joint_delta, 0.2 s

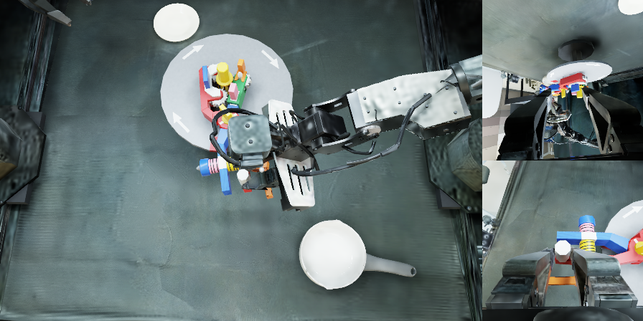R joints 9 -4 26 2 28 0, -84 -25 174, -13 62 -77, 99 17 -3, 17. L joints 72 -12 28 -41 87 -70, 182 254 220, -36 -58 -73, 85 -53 0, 38. Camera -263 -23 776, 33 1 -95, 2 -100 0

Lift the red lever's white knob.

R504570439493507488483 L500500500500500500499
